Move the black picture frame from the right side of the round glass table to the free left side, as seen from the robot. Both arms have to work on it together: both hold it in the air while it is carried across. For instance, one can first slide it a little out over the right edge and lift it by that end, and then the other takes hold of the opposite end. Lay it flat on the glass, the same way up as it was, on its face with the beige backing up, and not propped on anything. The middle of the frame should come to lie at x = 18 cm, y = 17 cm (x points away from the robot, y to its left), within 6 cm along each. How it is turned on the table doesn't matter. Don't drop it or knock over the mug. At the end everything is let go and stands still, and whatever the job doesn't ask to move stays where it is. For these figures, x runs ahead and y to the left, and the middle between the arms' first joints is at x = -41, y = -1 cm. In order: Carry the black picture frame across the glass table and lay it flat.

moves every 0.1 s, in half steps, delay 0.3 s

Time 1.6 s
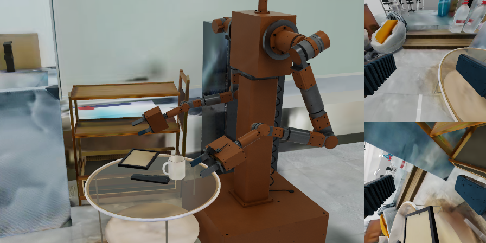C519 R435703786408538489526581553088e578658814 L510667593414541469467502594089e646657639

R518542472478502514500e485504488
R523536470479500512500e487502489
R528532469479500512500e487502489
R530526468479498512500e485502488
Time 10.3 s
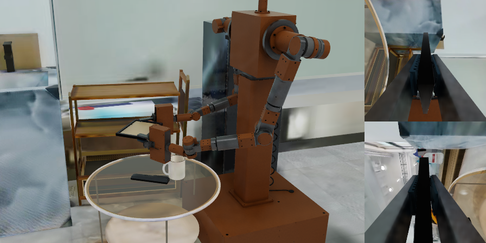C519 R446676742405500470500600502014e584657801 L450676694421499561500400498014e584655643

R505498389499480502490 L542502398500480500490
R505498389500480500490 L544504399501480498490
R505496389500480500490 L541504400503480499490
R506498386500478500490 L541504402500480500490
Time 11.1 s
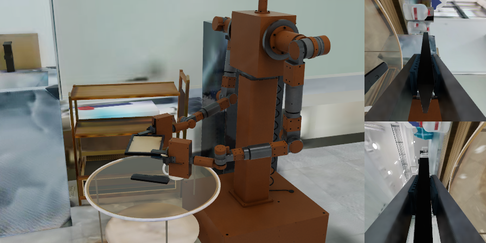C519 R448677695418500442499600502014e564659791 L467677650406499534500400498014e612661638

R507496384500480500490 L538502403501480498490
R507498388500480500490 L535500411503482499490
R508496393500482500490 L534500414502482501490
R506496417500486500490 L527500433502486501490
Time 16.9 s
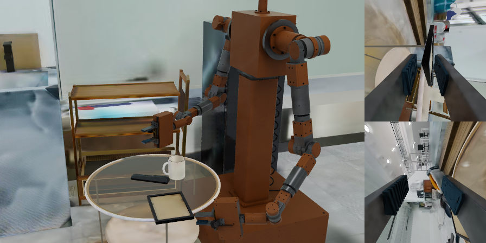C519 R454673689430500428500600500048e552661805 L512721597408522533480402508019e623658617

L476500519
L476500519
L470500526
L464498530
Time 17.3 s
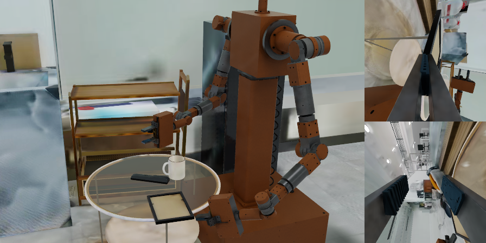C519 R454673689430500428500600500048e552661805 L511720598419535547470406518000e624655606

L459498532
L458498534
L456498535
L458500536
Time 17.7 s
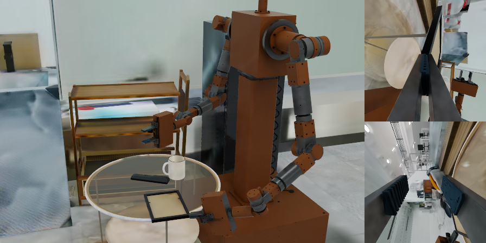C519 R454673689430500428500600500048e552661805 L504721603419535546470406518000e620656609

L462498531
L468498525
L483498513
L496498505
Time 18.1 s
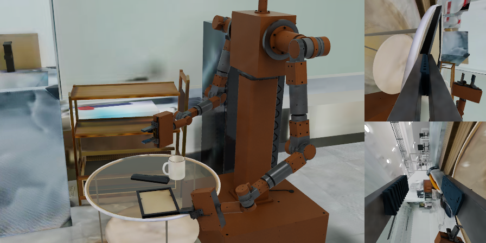C519 R454673689430500428500600500048e552661805 L495721610419535546470406518000e614657612

hold
hold
hold
L517488487
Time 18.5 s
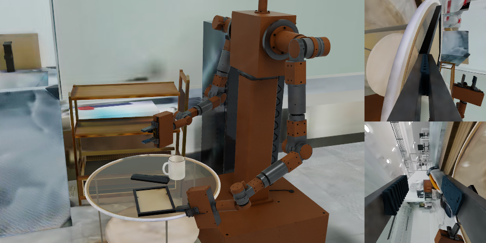C519 R454673689430500428500600500048e552661805 L492720613419535547470406518000e612657613

L535476472500498500500
L533470473500498500517
L526464481500500500517
L522456484500500500529
L520448484500500500519
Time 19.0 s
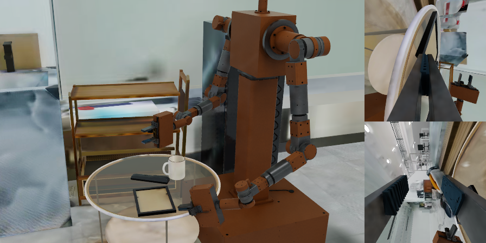C519 R454673689430500428500600500048e552661805 L496716610418534546470406517003e617657613

L520450484500500500527
L520452484498500499518
L513474492498500499509
L505496498
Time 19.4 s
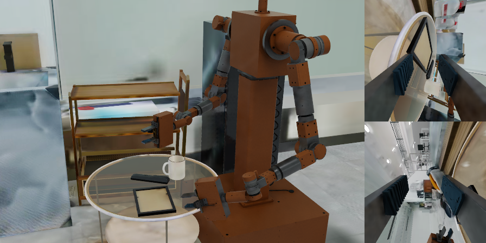C519 R454673689430500428500600500048e552661805 L500706606418534546470406516040e625656611

hold
hold
hold
hold
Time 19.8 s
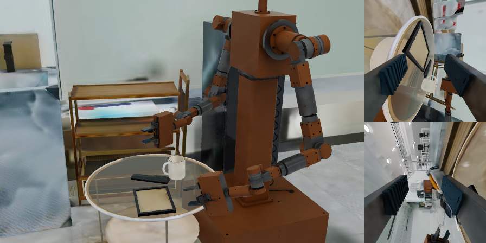C519 R454673689430500428500600500048e552661805 L502701604418534545470406517053e629655609

hold
hold
hold
hold
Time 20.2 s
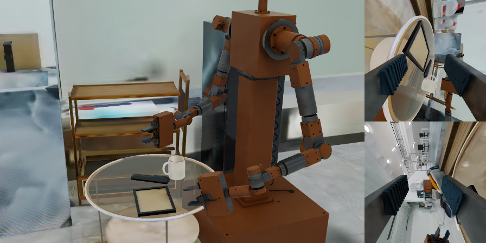C519 R454673689430500428500600500048e552661805 L502701604418534545470406517053e629655609

hold
hold
hold
hold
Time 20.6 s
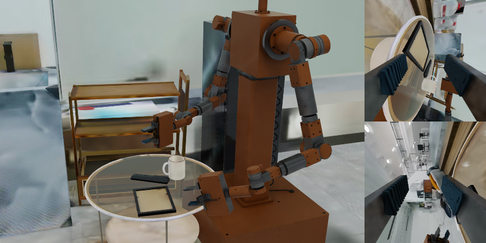C519 R454673689430500428500600500048e552661805 L502701604418534545470406517053e629655609

hold
hold
hold
hold
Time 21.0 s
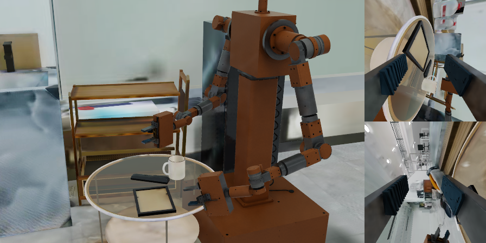C519 R454673689430500428500600500048e552661805 L502701604418534545470406517053e629655609

done
